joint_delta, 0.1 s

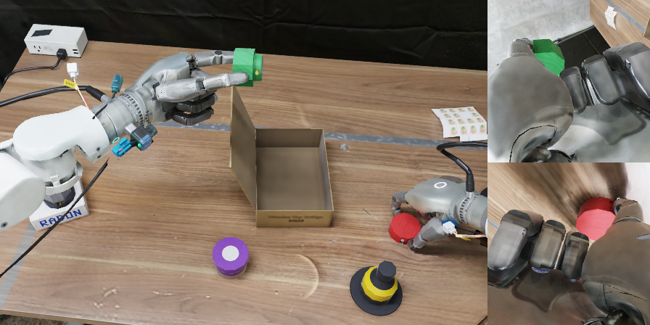R joints -42 -62 -36 -101 -35 8 22, 524 -220 16, 2 0 -100, -95 -30 -2, 52, tips -47 -135 234, -45 -200 235, -13 -144 130, 6 -146 130, 25 -150 123. L joints 44 67 20 -117 -68 10 -7, 551 101 362, 0 -100 4, 90 -2 -44, 48, tips -40 135 237, -40 193 237, -12 143 138, 9 144 134, 28 149 125. Camera 25 52 849, 60 6 -80, 9 -100 0

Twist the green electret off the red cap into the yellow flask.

R501501498502499502500464t500500500i500501500 L500499499500501501500452t500500500i500499500r500500500
